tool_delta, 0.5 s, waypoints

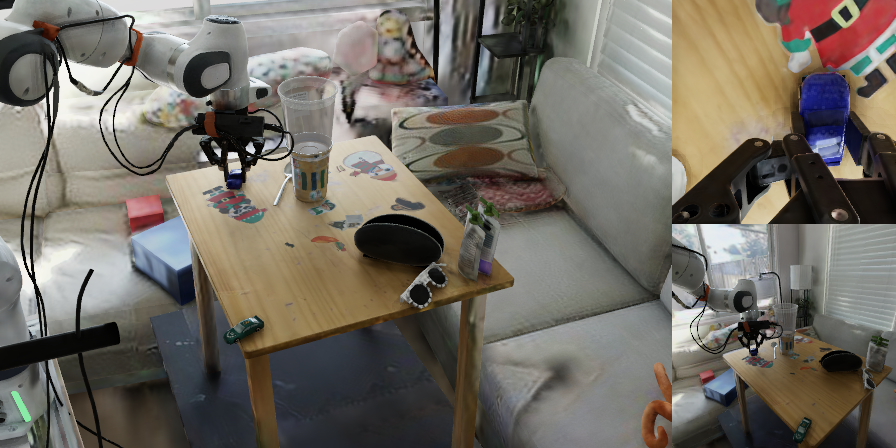R -218 860 1476, 0 100 0, -100 0 6, 33. Camera 875, 0 56 83, 100 0 0

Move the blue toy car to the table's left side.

R491498500499500500524
